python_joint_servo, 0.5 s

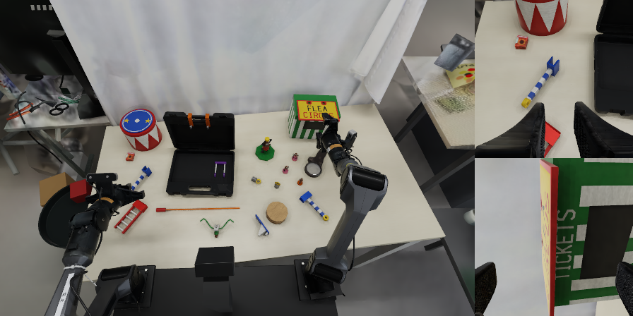R joints -26 121 -63 -34 -50 110, 538 -413 164, 99 7 -15, -15 0 -99, 97. L joints 7 49 -32 -6 28 7, 259 315 224, 74 4 -67, 5 -100 0, 24. Camera -112 -33 950, 54 -3 -84, -5 -100 0
right.servo_j([-0.462, 2.114, -1.094, -0.590, -0.867, 1.924])
right.gripper.move(0.097)
left.servo_j([0.119, 0.862, -0.551, -0.109, 0.497, 0.131])
left.gripper.move(0.024)

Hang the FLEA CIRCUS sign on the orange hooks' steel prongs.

right.servo_j([-0.465, 2.111, -1.091, -0.590, -0.904, 1.920])
left.gripper.move(0.025)
